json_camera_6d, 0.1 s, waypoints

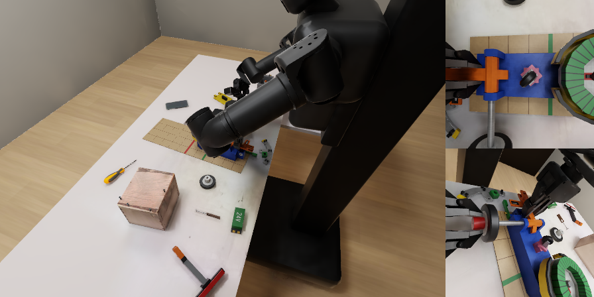R 103 -130 1183, 3 100 -9, -79 8 61, 23. L 73 -19 1075, 1 69 72, 42 -66 62, 20. Camera 851, 0 -68 -73
{"right": {"position": [0.103, -0.130, 1.183], "rotation": [-0.616, -0.050, -0.786, -0.787, 0.084, 0.611], "gripper": 0.023}, "left": {"position": [0.073, -0.019, 1.075], "rotation": [-0.909, -0.295, 0.293, 0.416, -0.661, 0.624], "gripper": 0.020}}

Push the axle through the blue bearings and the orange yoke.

{"right": {"position": [0.100, -0.125, 1.177], "rotation": [-0.615, -0.052, -0.787, -0.788, 0.077, 0.611], "gripper": 0.000}, "left": {"position": [0.073, -0.019, 1.075], "rotation": [-0.910, -0.294, 0.293, 0.415, -0.663, 0.623], "gripper": 0.000}}
